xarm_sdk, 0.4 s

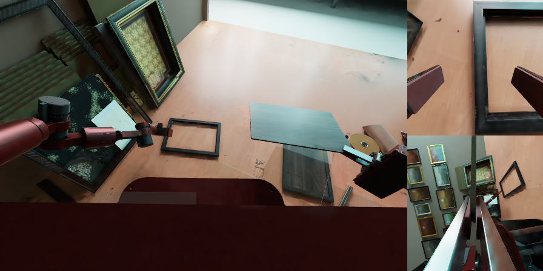R 350 -450 458, 68 72 -10, -17 3 -98, 5. L 683 245 57, 47 -10 -88, -14 -99 4, 91. Base. Camera 95 0 908, 56 -1 -83, 1 -100 1
right.set_servo_cartesian([350.3, -449.8, 457.9, -95.6, 8.5, -44.2])
right.set_gripper_position(46)
left.set_servo_cartesian([683.1, 244.8, 56.6, 177.2, -28.6, -6.4])
left.set_gripper_position(845)
base.move(0.0, 0.0, 0.0)

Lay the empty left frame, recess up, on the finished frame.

right.set_servo_cartesian([350.3, -449.8, 457.8, -95.7, 8.5, -44.2])
right.set_gripper_position(0)
left.set_servo_cartesian([689.2, 234.9, 51.7, 179.9, -31.0, -6.8])
left.set_gripper_position(850)
